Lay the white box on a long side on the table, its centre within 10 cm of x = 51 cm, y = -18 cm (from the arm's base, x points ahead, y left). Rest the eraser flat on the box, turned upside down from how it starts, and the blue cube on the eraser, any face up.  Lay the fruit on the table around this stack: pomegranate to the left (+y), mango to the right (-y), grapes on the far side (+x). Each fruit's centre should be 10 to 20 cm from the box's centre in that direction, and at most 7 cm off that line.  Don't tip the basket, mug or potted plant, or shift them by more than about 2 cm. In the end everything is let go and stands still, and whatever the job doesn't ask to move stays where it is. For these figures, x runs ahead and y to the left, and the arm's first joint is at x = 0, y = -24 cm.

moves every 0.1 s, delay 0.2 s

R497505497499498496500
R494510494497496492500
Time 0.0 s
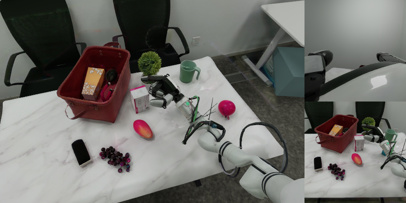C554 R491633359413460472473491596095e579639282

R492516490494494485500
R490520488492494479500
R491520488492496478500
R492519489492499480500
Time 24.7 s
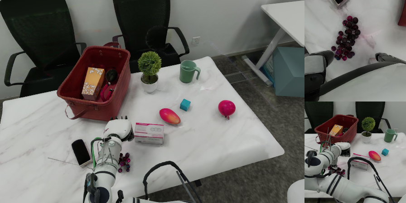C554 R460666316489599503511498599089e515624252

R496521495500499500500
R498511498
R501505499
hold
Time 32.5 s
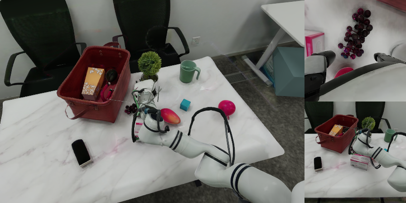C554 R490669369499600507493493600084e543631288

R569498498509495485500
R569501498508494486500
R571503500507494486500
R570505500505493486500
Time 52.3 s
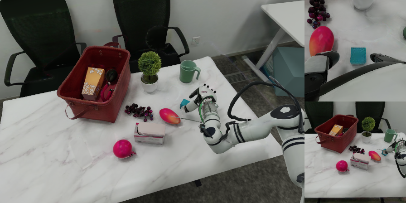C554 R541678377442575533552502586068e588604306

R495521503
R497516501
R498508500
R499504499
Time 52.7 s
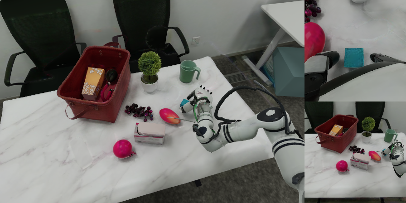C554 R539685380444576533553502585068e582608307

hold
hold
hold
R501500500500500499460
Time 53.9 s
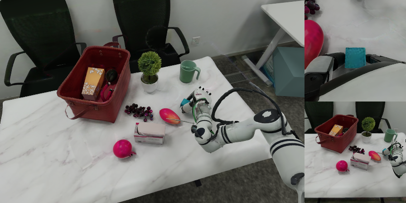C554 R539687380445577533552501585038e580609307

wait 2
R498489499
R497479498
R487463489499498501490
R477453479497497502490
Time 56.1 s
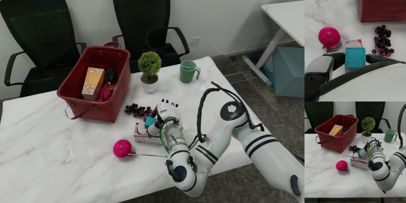C554 R493660337437576515525501597038e552602309

Re495497500
hold
hold
hold
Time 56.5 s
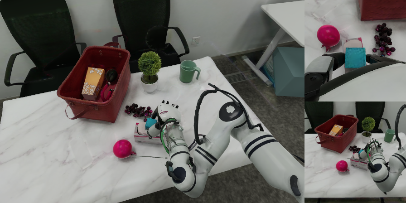C554 R494662337437576515525501597038e552602309

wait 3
R500500500500500499529
R500500500500501500529
R499499500500501500525
R500500500500500500514
R500500500500500500509
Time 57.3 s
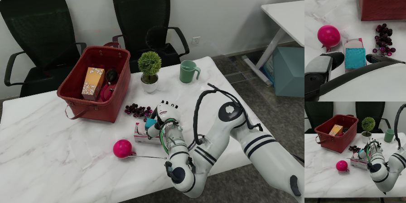C554 R493662336438577515526501597050e551602309

R501500500500500500507
R501500500500500500505
R500500500500500500505
hold
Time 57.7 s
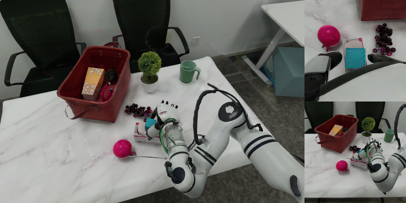C554 R493662336438577515525501597057e551602309

R503488499
R507477499
R505468509
R504467518
R506467535
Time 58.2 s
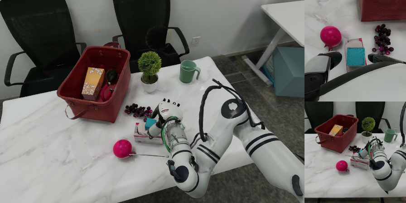C554 R495657336438577515525502597058e553598310

R511469547e538462506
R511475544e532469503
R507479536
R502489519
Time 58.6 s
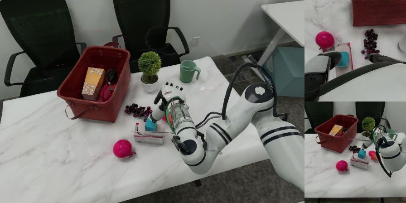C554 R498646349438577514525502597058e563587313

R501496507
hold
hold
hold
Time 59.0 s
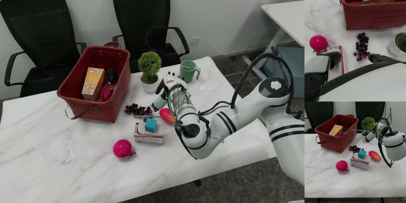C554 R499642356438577516526501597058e568583313

hold
hold
hold
hold
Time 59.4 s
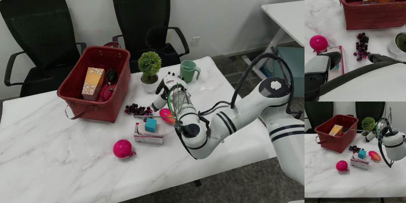C554 R499642356438577515526501597058e568583313

hold
hold
hold
hold
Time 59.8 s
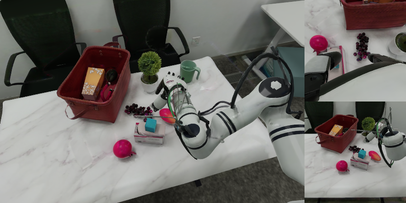C554 R499642356438577515525501597058e568583313

hold
hold
hold
hold
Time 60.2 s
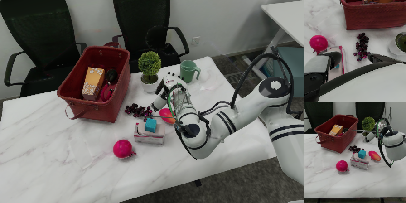C554 R499642356438577515525501597058e568583313

done
